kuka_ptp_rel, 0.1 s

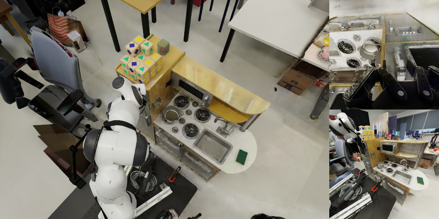R joints -10 14 45 -128 -44 148 67, 503 325 341, 32 -1 -95, -2 100 -2, 49. Camera 90 -229 1515, 35 30 -89, 65 -76 0

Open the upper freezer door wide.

PTP_REL {A1 -0.10, A2 -0.09, A3 0.08, A4 -0.12, A5 0.06, A6 0.08, A7 -0.12}
GRIP(48.5)
